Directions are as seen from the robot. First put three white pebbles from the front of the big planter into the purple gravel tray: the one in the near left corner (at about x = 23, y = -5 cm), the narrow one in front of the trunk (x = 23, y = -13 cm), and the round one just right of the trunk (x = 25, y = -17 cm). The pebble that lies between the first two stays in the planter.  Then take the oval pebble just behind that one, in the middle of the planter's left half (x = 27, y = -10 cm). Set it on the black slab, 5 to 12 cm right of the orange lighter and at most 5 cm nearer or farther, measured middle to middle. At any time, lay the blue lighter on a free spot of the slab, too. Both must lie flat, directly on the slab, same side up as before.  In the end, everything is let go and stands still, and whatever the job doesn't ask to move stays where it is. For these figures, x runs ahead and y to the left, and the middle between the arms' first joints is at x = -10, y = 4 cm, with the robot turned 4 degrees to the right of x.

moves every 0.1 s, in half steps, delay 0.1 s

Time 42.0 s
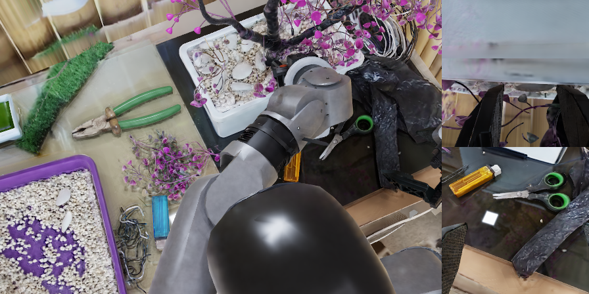C565 R562667325439557556569504572083e589660264 L524662360487567573402504479038e500627292

L494506500
L496506499
L497506500
L497504500500498500479
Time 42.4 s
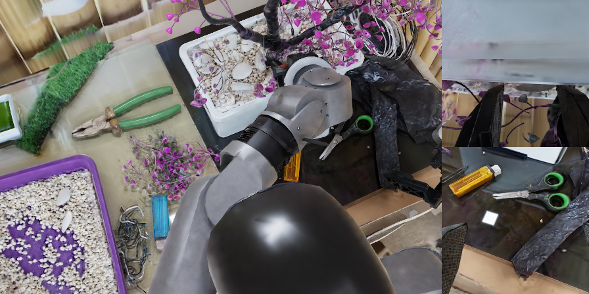C565 R562667325439557556569504572083e589660264 L524662360487566574402504479038e500628292

L497504500499498501479
L500504497499500501488
L499504499497500500488
L501504499499502499488
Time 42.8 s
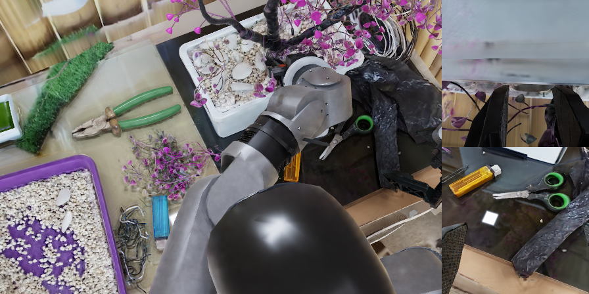C565 R562667325439557556569504572083e589660264 L523662360486566574402504478030e500628292

L501504499
L503504497
L501504499
L501504499
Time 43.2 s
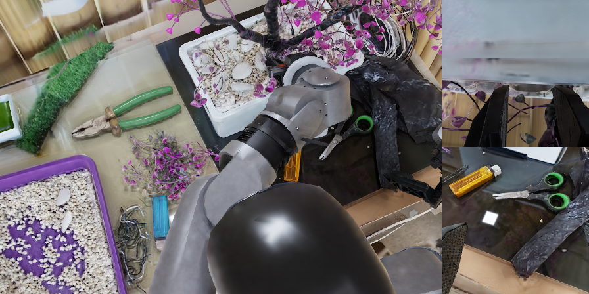C565 R562667325439557556569504572083e589660264 L523662360487566574402504479030e500628292

L501504499
L501504499
L501504499
L501504499
L501504499
L501504499
L501504499
L501504499
L500504497
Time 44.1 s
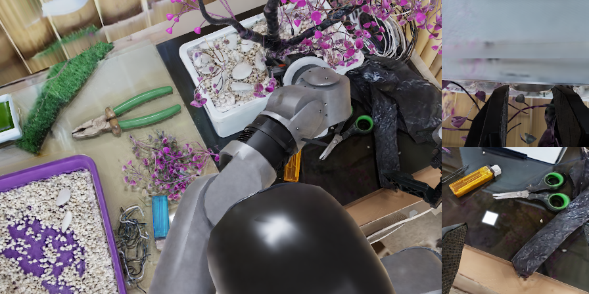C565 R562667325439557556569504572083e589660264 L523662360486566574402504478030e500627292

L502490493
L503478489
L501460466
L501442449500502497490
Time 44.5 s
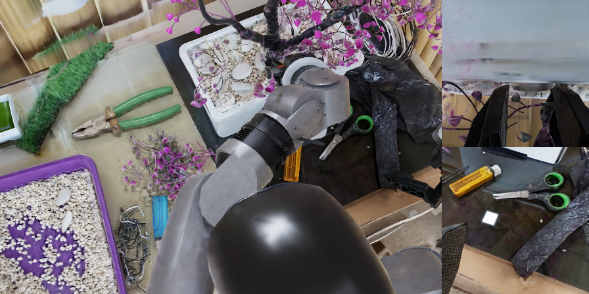C565 R562667325439557556569504572083e589660264 L522661359485567573402502478030e497626292

L494450433499506499490
L486466428497510497490
L477476425494512497490
L492482446496510496490
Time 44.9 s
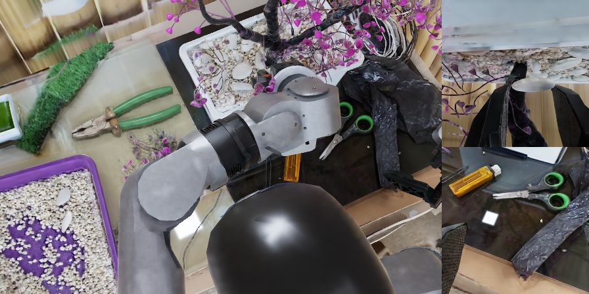C565 R562667325439557556569504572083e589660264 L516655349485569571402501478030e484621293

L488482450496510496490
L472482451497510494490
L454480444497508494490e428466466
L479482456499510496490e457464470
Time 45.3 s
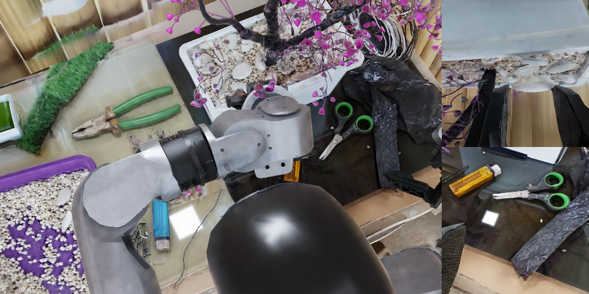C565 R562667325439557556569504572083e589660264 L508654341487572568402501480030e472619290

L472490463496510499490
L458496468494510497490
L440492467494510497490
L468492473497512497490
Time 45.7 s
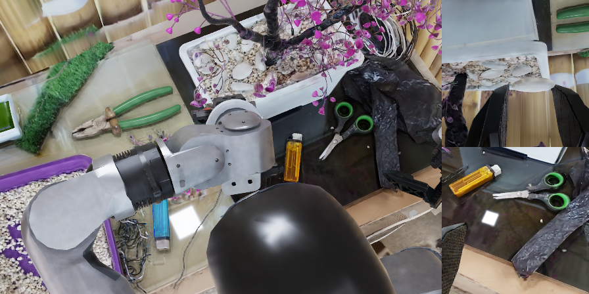C565 R562667325439557556569504572083e589660264 L497654334488575566402500482030e462615284

L471492473499512499490
L462494473500512497490e458494454
L444494468497510497490e450498443
L468496475499512499490
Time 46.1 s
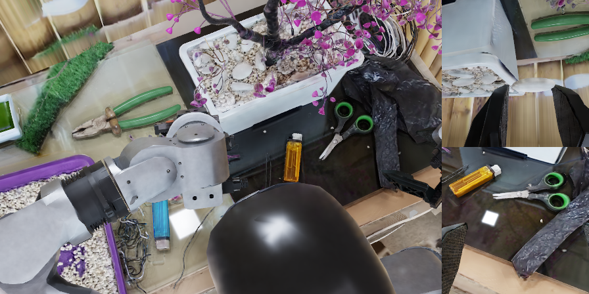C565 R562667325439557556569504572083e589660264 L487655329491577563401500485030e453616277

L471502473499512499490
L462504467499512499490
L447506462500510500490
L471500475501510501490
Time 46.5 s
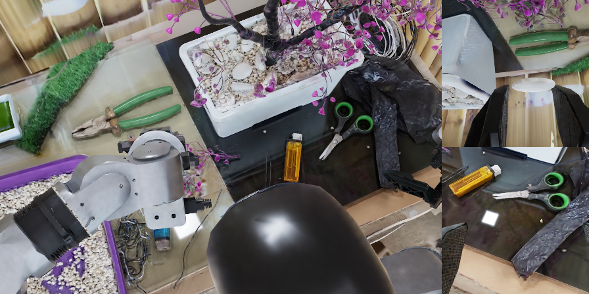C565 R562667325439557556569504572083e589660264 L477658323493580559401501488030e446617267

L474504473503510500490
L467508468501510499490
L451514458501508501490
L474506473503510503490
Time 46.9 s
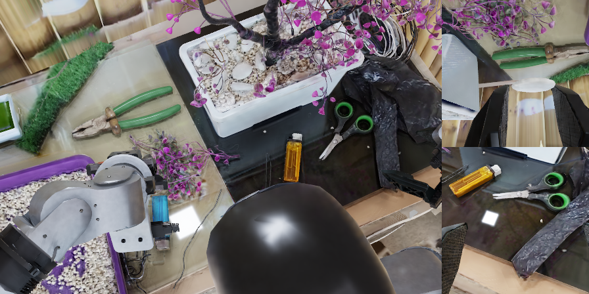C565 R562667325439557556569504572083e589660264 L468661316495582557401501490030e442619257

L474508473503510503490
L465512470501510501490
L448516461501510501490
L468508475501510501490
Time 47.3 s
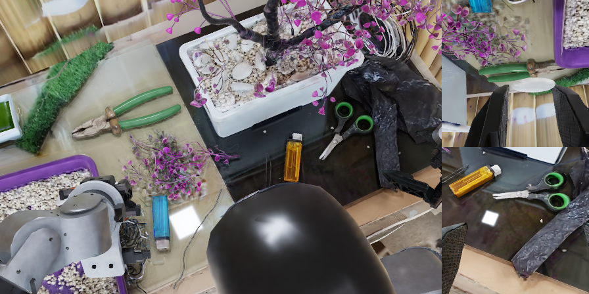C565 R562667325439557556569504572083e589660264 L460665309497583555400502492030e440621247

L468510475503510503490
L462514473503510503490
L450518465501508504490
L459530472501510504490
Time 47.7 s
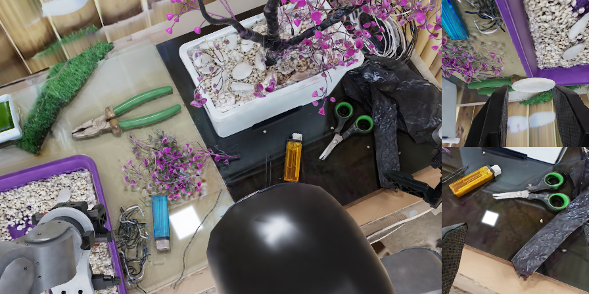C565 R562667325439557556569504572083e589660264 L451670301499584554400502495030e441622237

L466536480501508501490
L479526493503506503490
L489520503506506503490
L494522506506504503490
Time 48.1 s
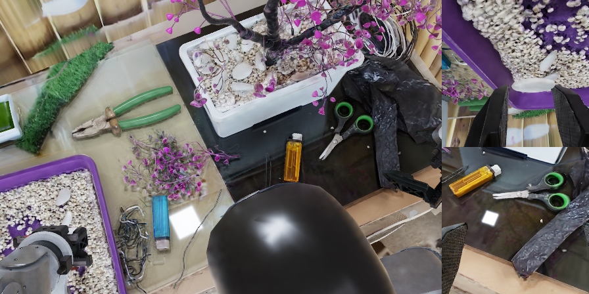C565 R562667325439557556569504572083e589660264 L446677297500586552400502497030e443623233

L496522504506504503490
L496516507507504502490
L500506508507504502490
L501504510507502502490
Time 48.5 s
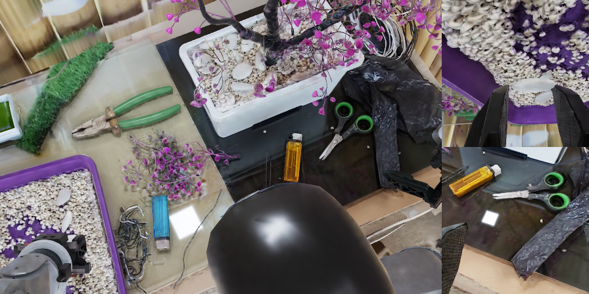C565 R562667325439557556569504572083e589660264 L445682296499585552400501497030e443623233

L501504510506502500490
L501506510
L503504511504504501490
L501502510506504503490
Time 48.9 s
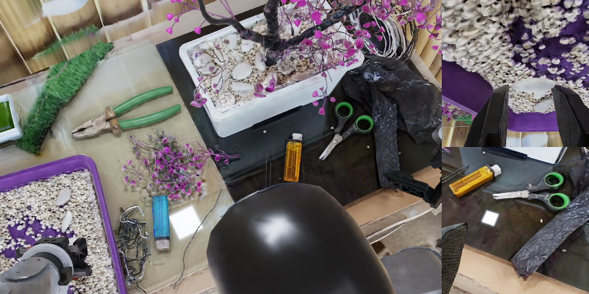C565 R562667325439557556569504572083e589660264 L445684295500585552400502497030e442624233

L501504510506504503490
L501500510507502502490
L504494513506504500490
L504490513506504500490
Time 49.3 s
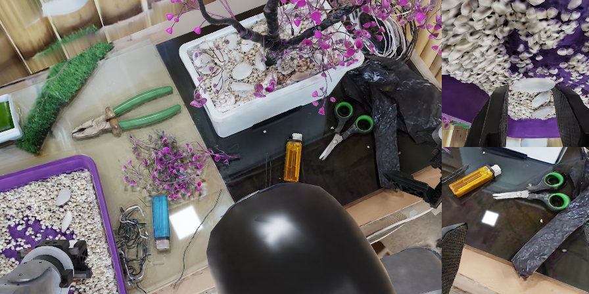C565 R562667325439557556569504572083e589660264 L444686295499585552400501497030e442624233

L504490510
L503490511
L503490511504502501514
L503490511504502501511
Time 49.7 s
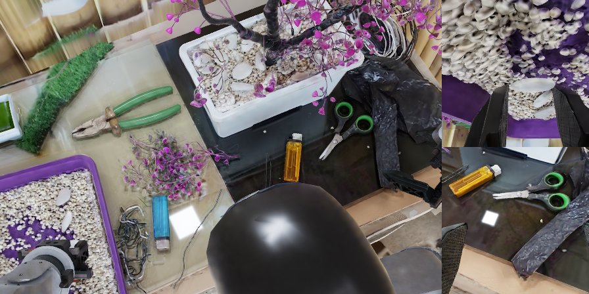C565 R562667325439557556569504572083e589660264 L444686295500585552400501498031e442624233

L503492509504502501507
L501496504
hold
hold
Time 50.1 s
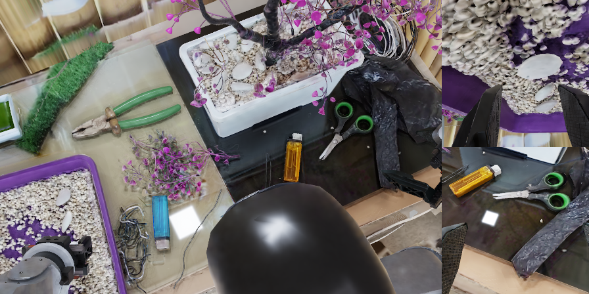C565 R562667325439557556569504572083e589660264 L444685297500584554400501499040e442624233

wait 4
L504480499
L508460500
L530442502493498498494
L549434502486496497494
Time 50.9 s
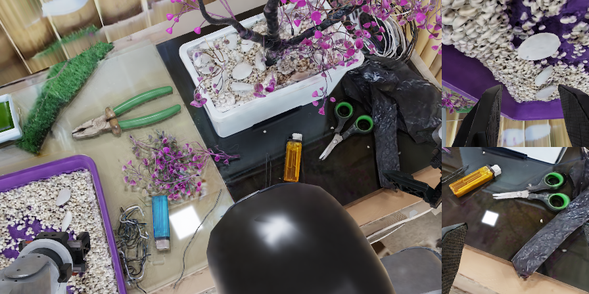C565 R562667325439557556569504572083e589660264 L445680298499583555400499499039e442623233

L571454504477496494500
L582478504472494494500
L582492507469492494500
L580498508470490492500
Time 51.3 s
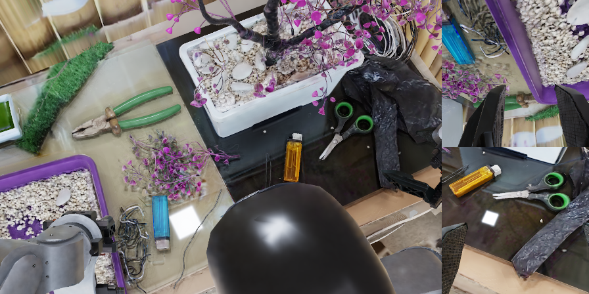C565 R562667325439557556569504572083e589660264 L459672300498590543400498499035e441622245

L576504510470486492500
L571510507472486494500e507510585
L544508502480488497500e508512557
L530514505489490497500
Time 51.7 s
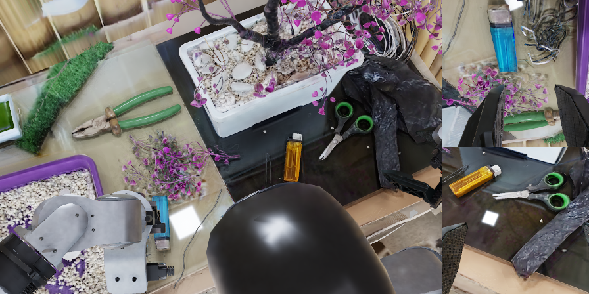C565 R562667325439557556569504572083e589660264 L471674302498596530400500495035e441622258

L521518510494494497500
L523526506494496497500
L514524506494496500500
L511520506
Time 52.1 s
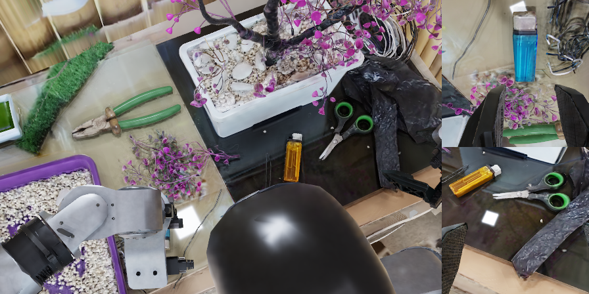C565 R562667325439557556569504572083e589660264 L476677303499597525400501493035e442625264

L507518502
L501516501
L500514500
L503514500
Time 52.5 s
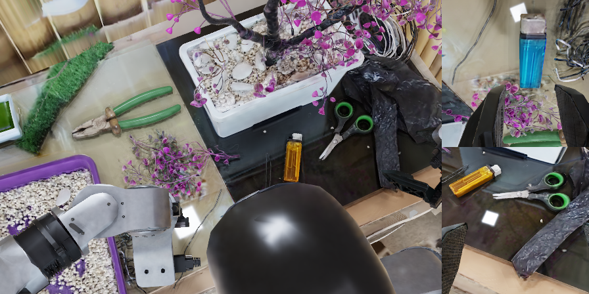C565 R562667325439557556569504572083e589660264 L477680304498597525400501491035e442626266

L503514500
L503514500
L501510499
L501506499
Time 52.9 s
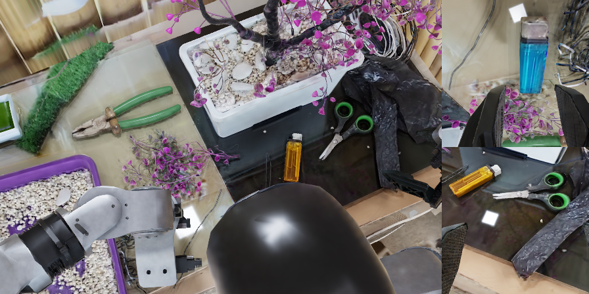C565 R562667325439557556569504572083e589660264 L477682304498597524400500491035e443627267

hold
hold
hold
hold
hold
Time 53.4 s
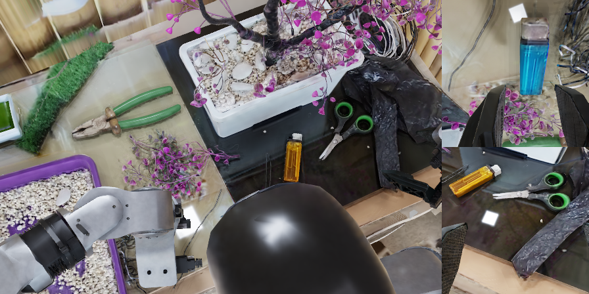C565 R562667325439557556569504572083e589660264 L477682304498597524400500491035e443628267

hold
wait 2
L497512506499498499500
L494522508
L493522510
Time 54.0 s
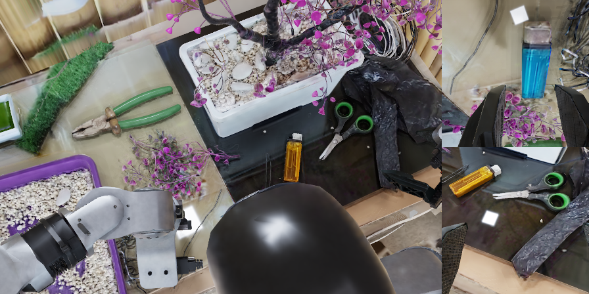C565 R562667325439557556569504572083e589660264 L477684304499597523400501491035e443628268

L491518508501496501500
L494518508
L494518508
L494516508
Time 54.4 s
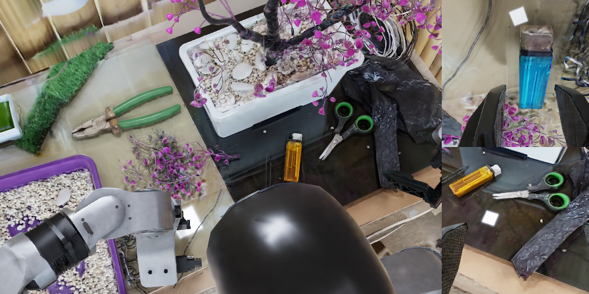C565 R562667325439557556569504572083e589660264 L477687305498597523400501490035e443630269

L496514507
L497510506
L497510506
L496512504
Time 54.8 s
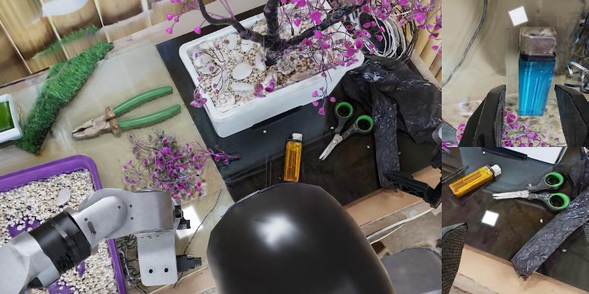C565 R562667325439557556569504572083e589660264 L476690306498597523400500490035e443632269

L496510504
L497504503
hold
hold
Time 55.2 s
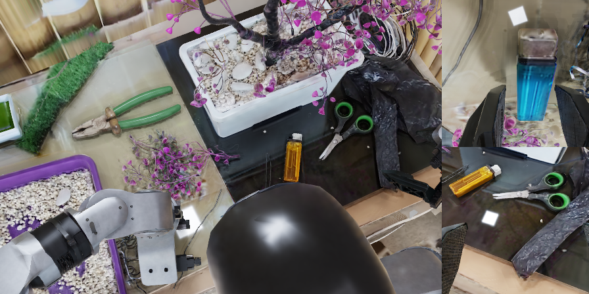C565 R562667325439557556569504572083e589660264 L476691306498597523401500490035e443632269

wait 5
L499500501500498500475
L499500501500498500475
L500500500500500500487
L500500500500500500488
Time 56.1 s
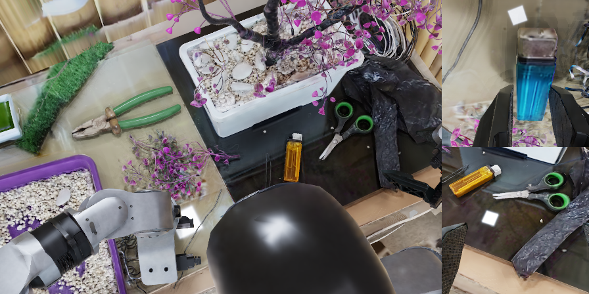C565 R562667325439557556569504572083e589660264 L476691306498597524401500489023e443632269

L500500500500500500488
L500500500500500500488
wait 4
L503498486
L503496472
L506470463
L509446466
L530432482499514499490
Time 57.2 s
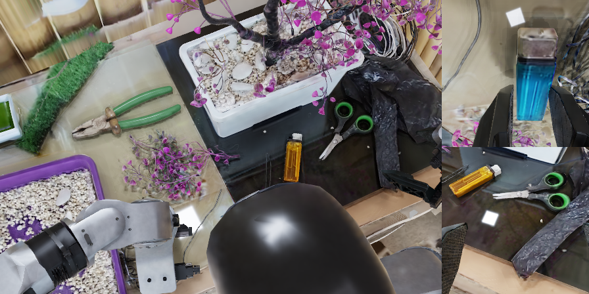C565 R562667325439557556569504572083e589660264 L475688302497597524401500488023e442631267

L547432494497524497490
L561458502497536497490
L565482510497538497490
L569496514499542499490
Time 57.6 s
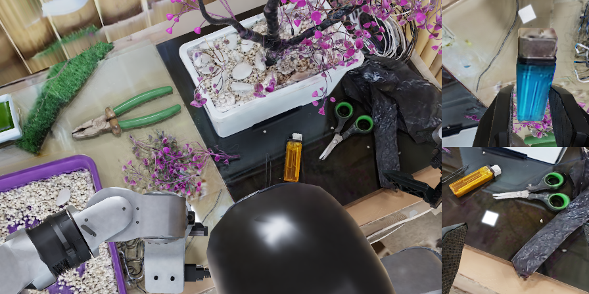C565 R562667325439557556569504572083e589660264 L484679301501597524400500505023e445626270

L568496518500540500490
L566496519501540499490
L566496522501542499490
L565496524503542500490
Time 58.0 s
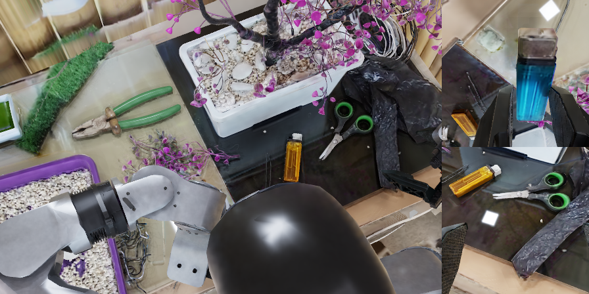C565 R562667325439557556569504572083e589660264 L496679303508598521405501532023e452626281

L565496524503542500490
L563496525503540500490e556512540
L563496525503542500490e559514538
L566494525503542497490
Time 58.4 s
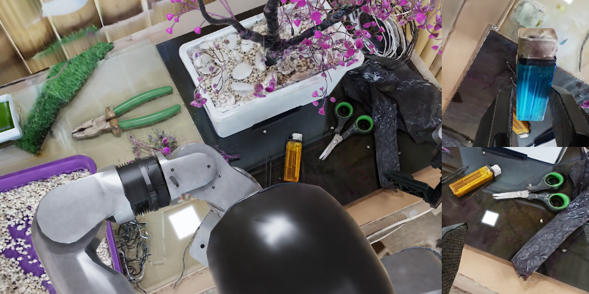C565 R562667325439557556569504572083e589660264 L509679306513597518418501557023e463627289

L563494525503542497490
L560494525503538500490
L558494525503536500490
L548508523503530500490
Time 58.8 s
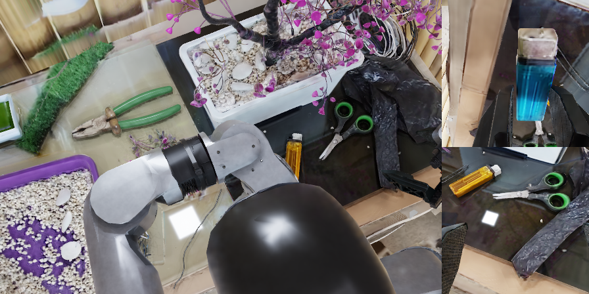C565 R562667325439557556569504572083e589660264 L521680309519597513436502577023e475630294

L535518522503522500490
L518516519503512500490
L510518516
L507520510e506496500
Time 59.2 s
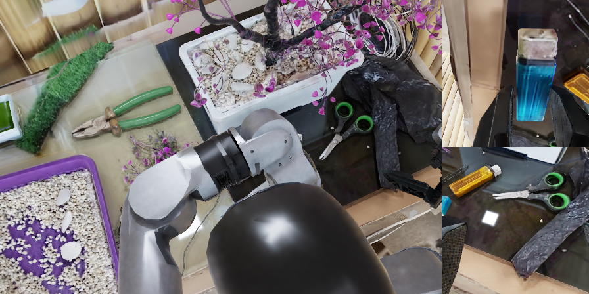C565 R562667325439557556569504572083e589660264 L528683312521597511446502584023e483634295

L508522506e506492500
L503520509504502501490
L504518504
L504514501
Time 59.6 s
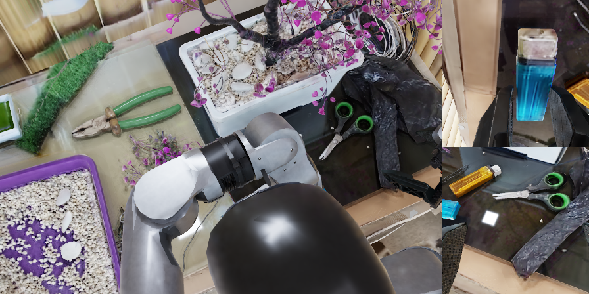C565 R562667325439557556569504572083e589660264 L529687313521597512446502584023e484634295

L503512503
L503512503e503492500
L503514503e503490500
L500512503
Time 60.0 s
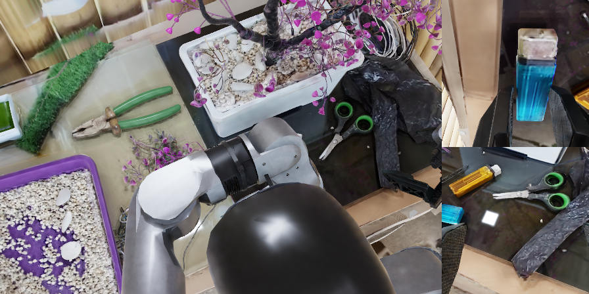C565 R562667325439557556569504572083e589660264 L530689313521597512447501585023e485634295

L500506500
hold
hold
hold
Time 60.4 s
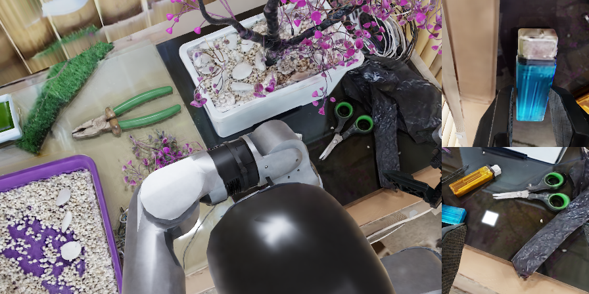C565 R562667325439557556569504572083e589660264 L530690313521597512447501585023e485634295

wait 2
L499500501500500500514
L499500501500500500513
L499500501500500500509
hold
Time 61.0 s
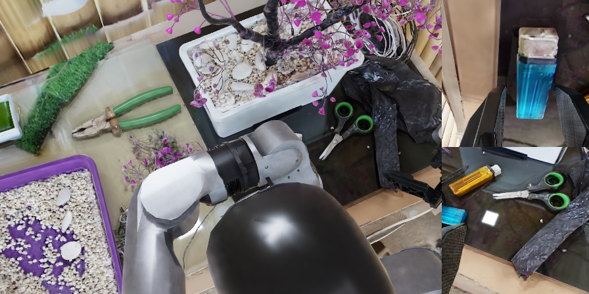C565 R562667325439557556569504572083e589660264 L530690313521597512447502585034e485634295

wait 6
L499480499
L499460499
L497432497499498499500
L496414496497496494500
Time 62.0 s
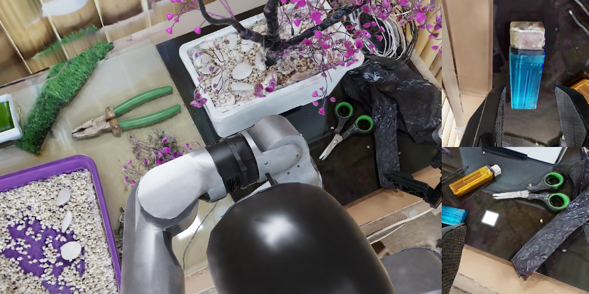C565 R562667325439557556569504572083e589660264 L529686314520597513448499585034e484630295

L480412511502486487500
L468418525506478480500
L461430535512472478500
L464438535515472475500e440472478
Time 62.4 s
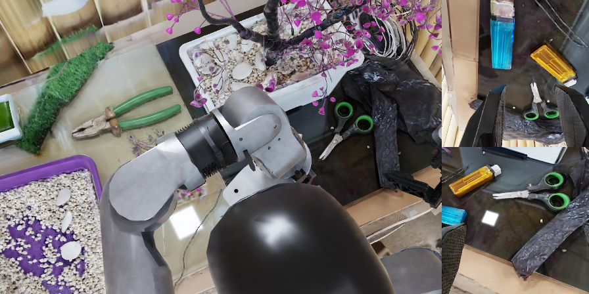C565 R562667325439557556569504572083e589660264 L523671318524595520438500579034e478622293

L464440538517472475500e444478476
L461444540519470479500
L460448547517470480500
L458444557520470481500
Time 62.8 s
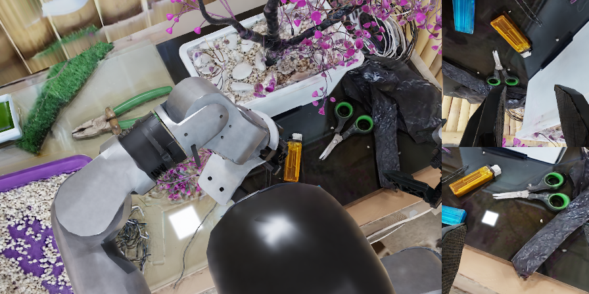C565 R562667325439557556569504572083e589660264 L514661326530588535425500566034e468618289

L464460569517476483500
L468476576514482489500
L472488572509486492500
L478492549507490496500
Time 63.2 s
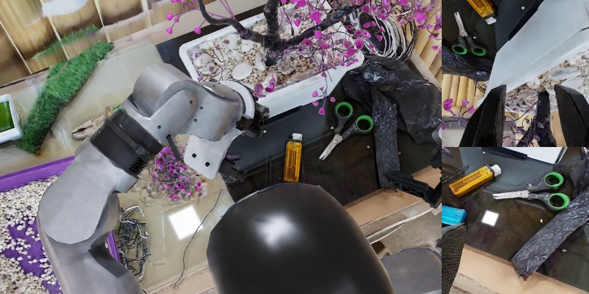C565 R562667325439557556569504572083e589660264 L508655339532582548416501554034e466618288

L482498542503494497500
L491502539
L487504541
L482504536
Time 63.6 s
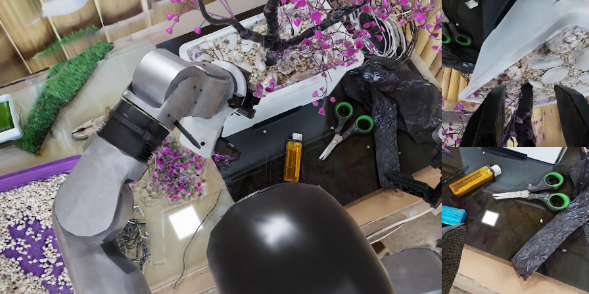C565 R562667325439557556569504572083e589660264 L507656344533581549416502554034e469618289

L485502531
L490500521
L491500517
L493500515
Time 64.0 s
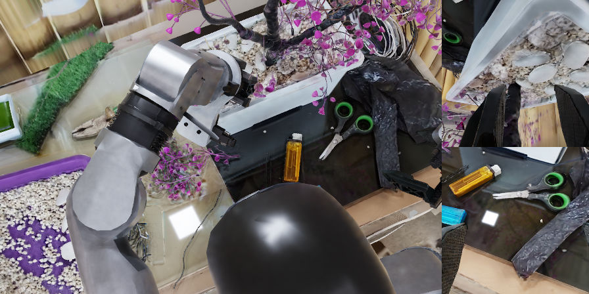C565 R562667325439557556569504572083e589660264 L505656348532581549415502553034e472618290

L494500517
L493500518
L493500518
L491500517
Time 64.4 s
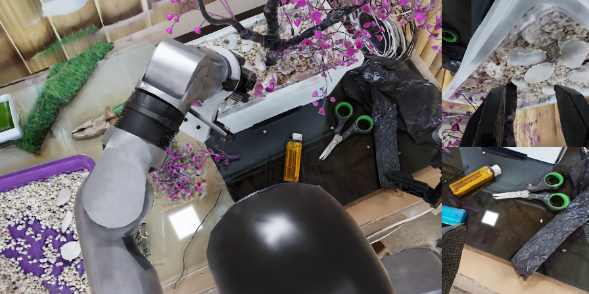C565 R562667325439557556569504572083e589660264 L505657350533581549415503553034e474618291

L491498511
L493498507
L494498506
L496498504
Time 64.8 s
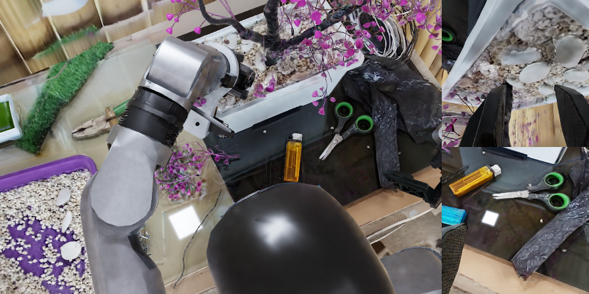C565 R562667325439557556569504572083e589660264 L505657352533581549415502553034e476618291

L494498503
L497498503
hold
hold
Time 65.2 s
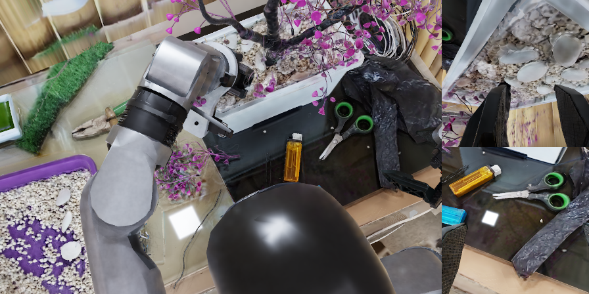C565 R562667325439557556569504572083e589660264 L504657352532581549415502552034e476618291

hold
hold
L503508509
L505514514
L504516516503498500500
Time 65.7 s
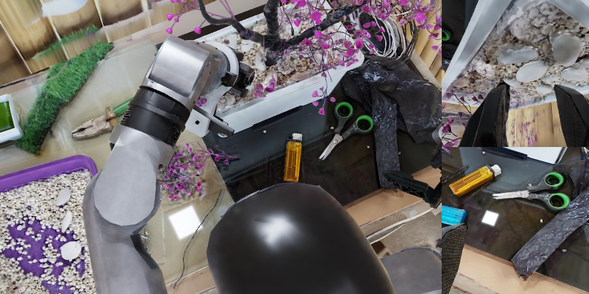C565 R562667325439557556569504572083e589660264 L505658353532581550415501553034e477618292

L497512511
L498512507
L504512504
L503514506
